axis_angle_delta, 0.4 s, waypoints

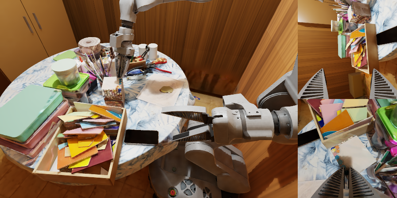R 668 -101 169, 12 40 -91, 96 -29 0, 10. L 367 255 289, 94 0 -33, -33 2 -94, 119. Camera 373 533 668, 15 -69 -70, -98 -21 0

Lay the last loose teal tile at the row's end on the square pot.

right position: 0.1 0.1 0.1; rotation: 0.67 0.34 0.66 0.2; gripper: 2.5
